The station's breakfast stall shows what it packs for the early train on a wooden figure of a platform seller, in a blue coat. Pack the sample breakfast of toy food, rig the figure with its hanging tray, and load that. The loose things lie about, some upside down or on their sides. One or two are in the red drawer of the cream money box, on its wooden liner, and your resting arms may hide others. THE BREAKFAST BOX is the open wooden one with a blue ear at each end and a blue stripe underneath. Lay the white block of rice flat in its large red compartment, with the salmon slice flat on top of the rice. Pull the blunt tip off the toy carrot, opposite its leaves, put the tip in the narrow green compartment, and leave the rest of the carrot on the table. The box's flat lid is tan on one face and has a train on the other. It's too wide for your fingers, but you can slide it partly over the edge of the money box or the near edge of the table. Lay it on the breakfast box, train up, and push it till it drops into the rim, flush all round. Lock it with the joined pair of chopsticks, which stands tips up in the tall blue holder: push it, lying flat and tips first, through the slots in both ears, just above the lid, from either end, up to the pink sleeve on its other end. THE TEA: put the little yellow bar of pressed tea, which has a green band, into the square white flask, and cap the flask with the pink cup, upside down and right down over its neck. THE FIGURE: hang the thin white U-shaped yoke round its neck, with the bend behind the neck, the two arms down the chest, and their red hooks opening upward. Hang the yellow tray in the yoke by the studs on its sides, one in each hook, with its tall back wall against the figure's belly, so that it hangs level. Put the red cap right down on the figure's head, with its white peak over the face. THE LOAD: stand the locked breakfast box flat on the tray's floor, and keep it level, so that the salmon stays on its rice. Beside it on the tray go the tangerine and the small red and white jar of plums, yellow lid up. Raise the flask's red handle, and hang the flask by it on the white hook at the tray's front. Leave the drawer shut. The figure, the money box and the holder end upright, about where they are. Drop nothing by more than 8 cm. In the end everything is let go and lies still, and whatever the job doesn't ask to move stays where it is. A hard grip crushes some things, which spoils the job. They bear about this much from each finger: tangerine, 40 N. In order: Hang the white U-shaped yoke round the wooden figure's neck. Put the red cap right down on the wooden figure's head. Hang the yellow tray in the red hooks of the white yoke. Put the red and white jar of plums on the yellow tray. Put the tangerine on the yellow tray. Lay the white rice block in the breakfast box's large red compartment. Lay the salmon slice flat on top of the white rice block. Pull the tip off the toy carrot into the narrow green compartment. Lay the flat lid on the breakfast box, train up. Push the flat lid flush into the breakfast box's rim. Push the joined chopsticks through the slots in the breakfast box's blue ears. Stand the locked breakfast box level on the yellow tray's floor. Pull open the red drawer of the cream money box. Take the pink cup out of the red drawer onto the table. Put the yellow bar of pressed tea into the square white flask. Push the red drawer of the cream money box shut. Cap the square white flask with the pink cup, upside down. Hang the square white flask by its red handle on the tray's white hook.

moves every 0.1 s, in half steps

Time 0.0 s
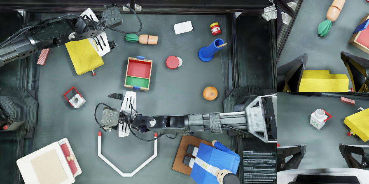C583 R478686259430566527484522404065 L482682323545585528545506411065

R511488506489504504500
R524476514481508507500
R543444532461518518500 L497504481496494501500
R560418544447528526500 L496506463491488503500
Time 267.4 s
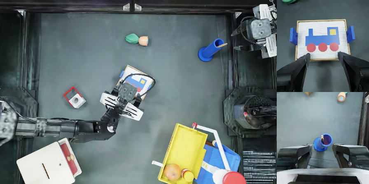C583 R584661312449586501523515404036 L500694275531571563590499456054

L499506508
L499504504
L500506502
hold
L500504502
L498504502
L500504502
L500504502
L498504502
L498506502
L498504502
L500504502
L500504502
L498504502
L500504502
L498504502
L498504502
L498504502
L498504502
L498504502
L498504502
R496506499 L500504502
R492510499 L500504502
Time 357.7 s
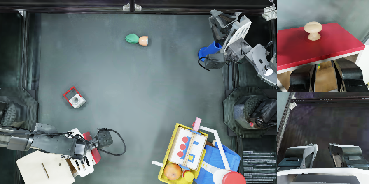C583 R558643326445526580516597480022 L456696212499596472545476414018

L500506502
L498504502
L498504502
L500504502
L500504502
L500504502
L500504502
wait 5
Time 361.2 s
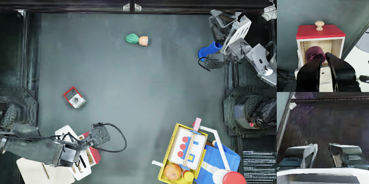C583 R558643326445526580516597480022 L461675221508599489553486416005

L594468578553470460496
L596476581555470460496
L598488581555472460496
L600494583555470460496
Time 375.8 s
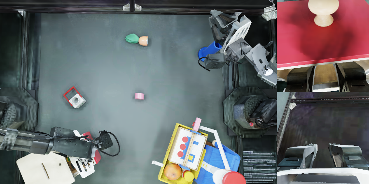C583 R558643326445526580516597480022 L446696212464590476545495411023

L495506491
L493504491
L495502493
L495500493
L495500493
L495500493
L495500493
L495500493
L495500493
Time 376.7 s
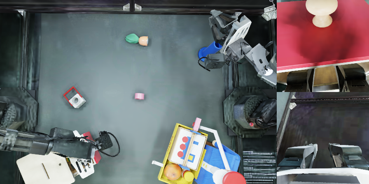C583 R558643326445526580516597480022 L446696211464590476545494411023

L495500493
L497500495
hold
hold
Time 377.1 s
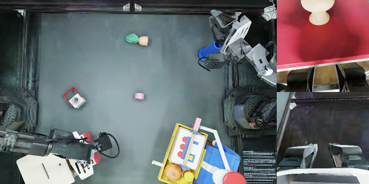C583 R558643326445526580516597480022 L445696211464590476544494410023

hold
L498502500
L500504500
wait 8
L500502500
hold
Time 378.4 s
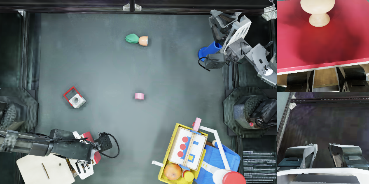C583 R558643326445526580516597480022 L445697211464590477544494410023

L500504500
L498504500
L498504500
hold
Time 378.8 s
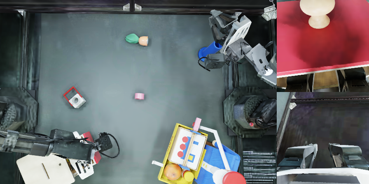C583 R558643326445526580516597480022 L445698211464590477544494410023

hold
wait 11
L500500500500500500487
L500500500500500500487
L500500500498498500492
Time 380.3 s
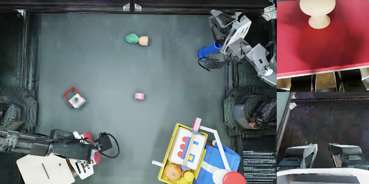C583 R558643326445526580516597480022 L445698211464590477544494410015

hold
hold
hold
L502500502500500500506
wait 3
L504500503
hold
L504496503
L504492503
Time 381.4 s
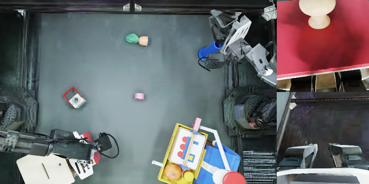C583 R558643326445526580516597480022 L445698210463590476544494410015

L508484503
L512478504
L519472507
L526468512
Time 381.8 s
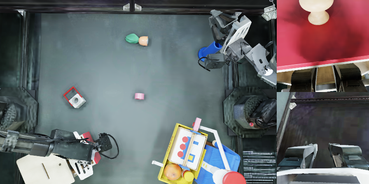C583 R558643326445526580516597480022 L445696211461589477543495410015

L532464515
L534460516501496496500
L536454514501496496500
L534452514
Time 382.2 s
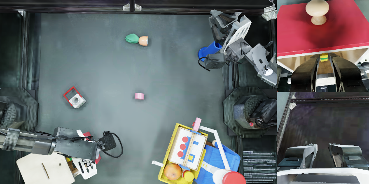C583 R558643326445526580516597480022 L449690213461589477542495410015

L532442515499496496500
L528432515
L520420528497504483500
L513414543493514470500
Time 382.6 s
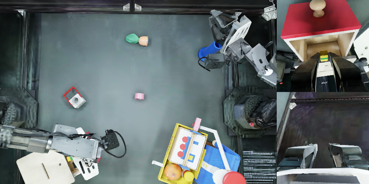C583 R558643326445526580516597480022 L452680216464590476540492409015

L504424561485526455500
L495440576483532446500
L492454586481534442500
L490460586481534442500
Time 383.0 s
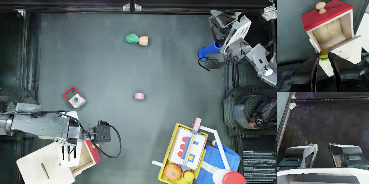C583 R558643326445526580516597480022 L451670228488595471511472405015

L488466583481534442500
L489472581481532442500
L489482579481532444500
L489490581481532444500
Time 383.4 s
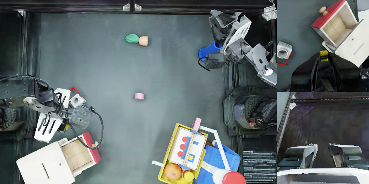C583 R558643326445526580516597480022 L448666242512590459474463411015

L487500579479532446500
L487506579477532445500
L487516577476532447500
L488524575476532447500
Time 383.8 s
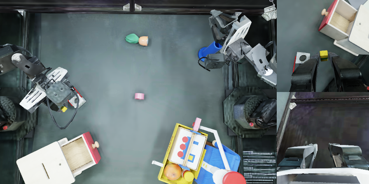C583 R558643326445526580516597480022 L446668256530577443441468426015

L486534575474534449500
L485538577474534447500
L483542576474534447500
L485540579474534447500
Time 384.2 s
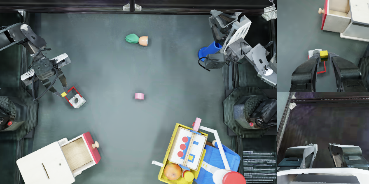C583 R558643326445526580516597480022 L443675267535559427418481445015

L489530567479528456500
L491522555483520467500
L495510532491512482500
L497500518495504491500
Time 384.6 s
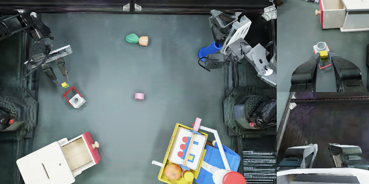C583 R558643326445526580516597480022 L441680276535543416408496460015

L501496508
L501496506
L501496506
L501496508
L501496508
L501496506
L501494508
L501494508
L501494508
L501496506
L501494506
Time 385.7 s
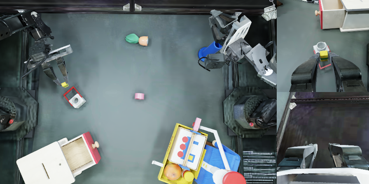C583 R558643326445526580516597480022 L441680276534542416408496461015

L501496504
L501496504
L501496504
L501496504
L501496504
L501498504
hold
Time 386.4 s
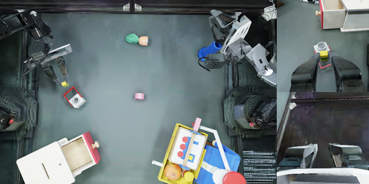C583 R558643326445526580516597480022 L441679277535542416408497460015

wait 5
L503500496
L504500490
L510502475502500500500
L514504462
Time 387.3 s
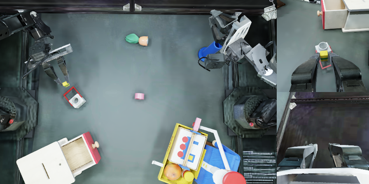C583 R558643326445526580516597480022 L443680276537542417409498459015

L521506449504502503500
L521506445
L513506456
L510506463502500502500
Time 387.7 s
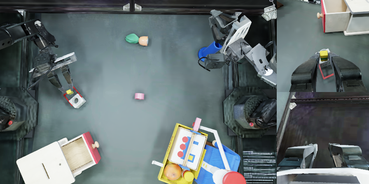C583 R558643326445526580516597480022 L446680270536544417409499460015

L510506465
L510506465
L507506469
L504504476
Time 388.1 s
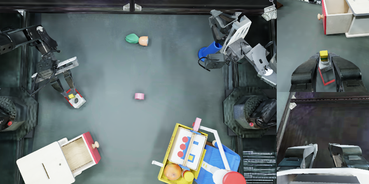C583 R558643326445526580516597480022 L448681266537544418409499459015

L501508482
L499512482
L499516484
L499516484
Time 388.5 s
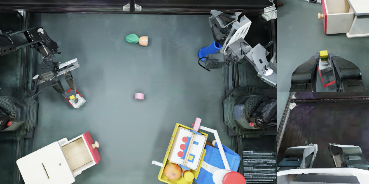C583 R558643326445526580516597480022 L448683265537545419409499458015

L498514486
L498510488
L498508488
L496506487
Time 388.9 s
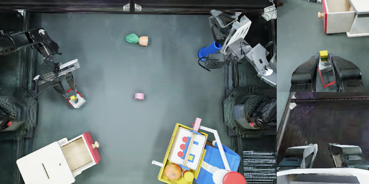C583 R558643326445526580516597480022 L448684265537545419409499458015

L496504487
L496504487
L496504487
L496504487
L498504489
L498502489
L499502494
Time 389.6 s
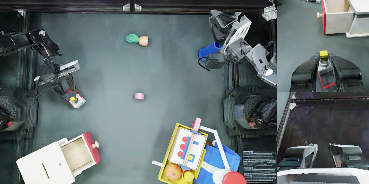C583 R558643326445526580516597480022 L448684264536544418409498459015

L499502496
hold
L499500496
hold
L499502496
hold
L499502496
hold
L499500496
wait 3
L498504498
L497508495
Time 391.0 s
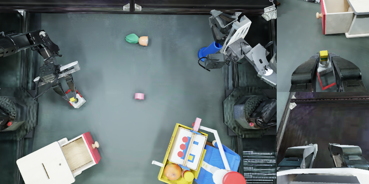C583 R558643326445526580516596480022 L448685263536544418409498459015

L499514496
L500516498
L500518500
L500518500
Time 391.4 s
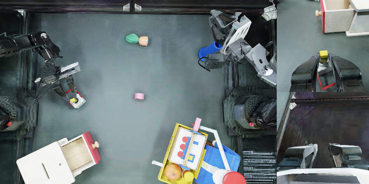C583 R558643326445526580516596480022 L448687263536545418409498459015

L500518500
L502516500
L502512500
L502510500
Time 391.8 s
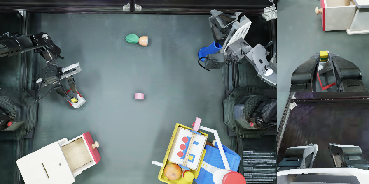C583 R558643326445526580516596480022 L448689263536545418409498459015

L502506502
hold
hold
hold
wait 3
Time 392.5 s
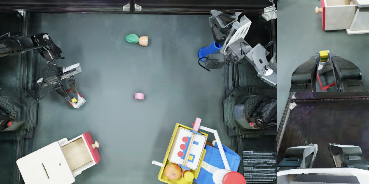C583 R558643326445526580516596480022 L448690263536544418409497459015

L502500502502500498514
hold
L500500500500500498495
L500498500500500500488
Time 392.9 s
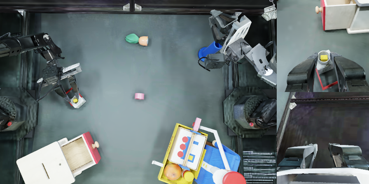C583 R558643326445526580516596480022 L448690263536545418409498459020

L500498500500500500492
hold
hold
hold
L500498500500500500511
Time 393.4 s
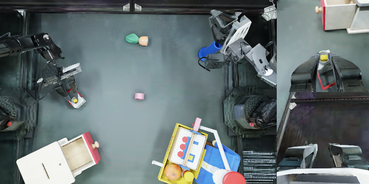C583 R558643326445526580516596480022 L448690263536545418409499459017

L500498500500500500511
L500498500500500500507
hold
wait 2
L500498500500500500505
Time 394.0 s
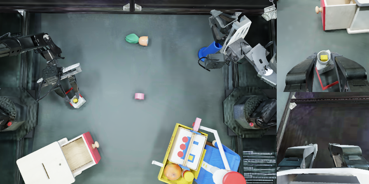C583 R558643326445526580516596480022 L448690263536545418409499459026

L500498500500500500505
hold
hold
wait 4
L499494506
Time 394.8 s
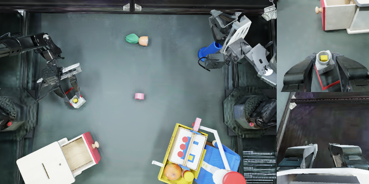C583 R558643326445526580516596480022 L448690263536544418409499460030

L496488510
L490472525
L484458536
L482428546
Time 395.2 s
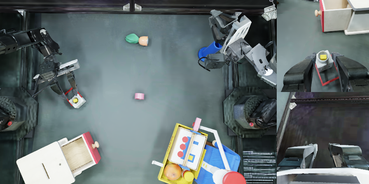C583 R558643326445526580516596480022 L446684266535544417408498461030

L482404546502500500500
L508416511509524497500
L534438477515548494500
L555470448519564493505
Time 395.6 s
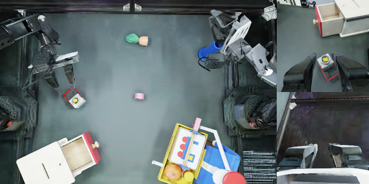C583 R558643326445526580516596480022 L449671267521548415403502477031

L561490439521570493505
L559502437519568493505
L559504435519568493500
L556504430519570493500
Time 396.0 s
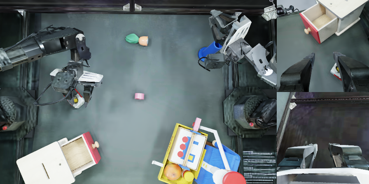C583 R558643326445526580516596480022 L458671257491557418401505514036

L553506426521570493500
L549510415522570491505
L546512408520570491505
L543518400520572491505
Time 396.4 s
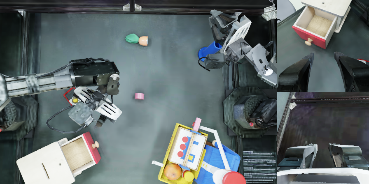C583 R558643326445526580516596480022 L466672242461567437417504555040

L541522397519572493500
L534558414517564493500
L527592434515556492500
L517596468511534494500
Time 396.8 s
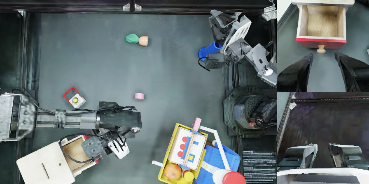C583 R558643326445526580516596480022 L471681226443574465446499584042

L511582492507518495500
L507548505503506496500
L503522507
L499508504
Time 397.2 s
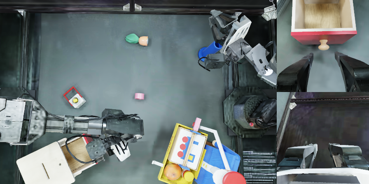C583 R558643326445526580516596480022 L473691225442576471453497588042

L501506504
L499504504
L499502504
L499504504
L499504504
L501502506
L499502504
L499502504
hold
L501502504
L499502504
L499502504
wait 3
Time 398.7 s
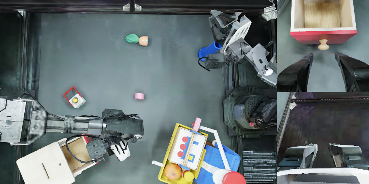C583 R558643326445526580516596480022 L473692225442576471453498588042

L496506499
L492510499
L479518490
L468524485
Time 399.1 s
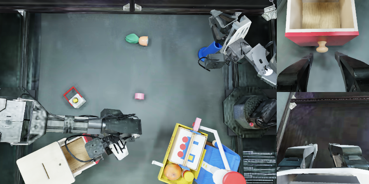C583 R558643326445526580516596480022 L471694225441576471452497588042

L454512474
L445500465
L440492460
L436492459
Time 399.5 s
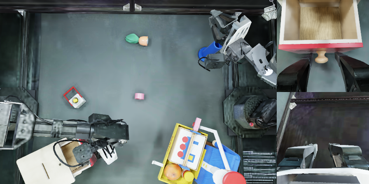C583 R558643326445526580516596480022 L460697220441576471453497588042

L434492459
L434494461
L437492463
L439494466
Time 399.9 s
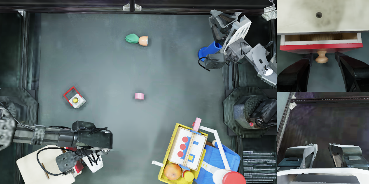C583 R558643326445526580516596480022 L449696214442576471453498588042

L452494472
L463496478
L478496484
L484498487
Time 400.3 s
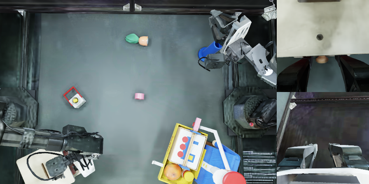C583 R558643326445526580516596480022 L444696211442576471453498588042

L489498490
L489498490
L489498490
L491496490
L491496492
L491498490
L491498490
L491498490
L491498490
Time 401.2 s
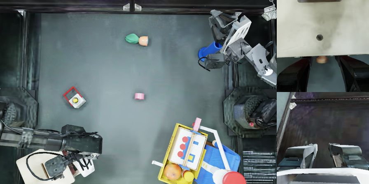C583 R558643326445526580516596480022 L444696211443577471453498588042

L489498490
L491498492
L493498495
L495498495
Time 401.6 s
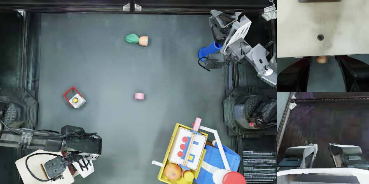C583 R558643326445526580516596480022 L443696211442577471453498588042

L497498495
L497498495
L497498495
L497498495
L497498495
L497498495
L497498495
L496498497
L497498495
L496498497
L498498498
hold
L504492501
L512486504
L532468515
L555454525
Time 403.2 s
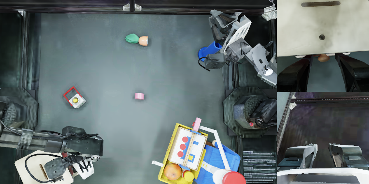C583 R558643326445526580516596480022 L445692211441576472454498589042

L573432547498476498506
L581418564498452500506
L598430591498442500506
L608446609496444499500
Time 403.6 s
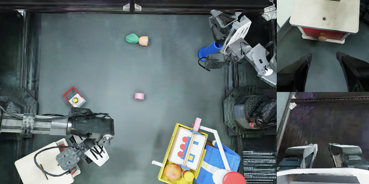C583 R558643326445526580516596480022 L458681221448574458434497575049

L616470621496450497500
L617488627498456500500
L617498627498460500505
L617498627498462500505
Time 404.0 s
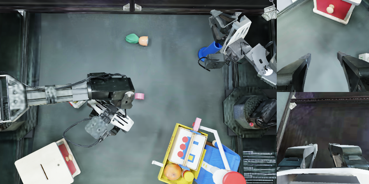C583 R558643326445526580516596480022 L477678240460573444417497556052

L616498631498462498505
L614498632498462498500
L610512630498458498505
L607524627498454498500
